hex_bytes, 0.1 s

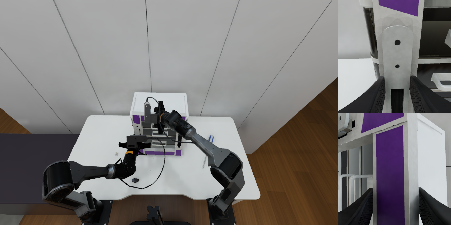R -55 625 495, -38 69 61, 0 -66 75, 50. L -159 722 433, 1 31 95, 100 1 -1, 27. Camera 935, 2 76 65, 100 -3 0

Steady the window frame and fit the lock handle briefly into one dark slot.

800800800800800800EC97FF8077B2800800800FFF
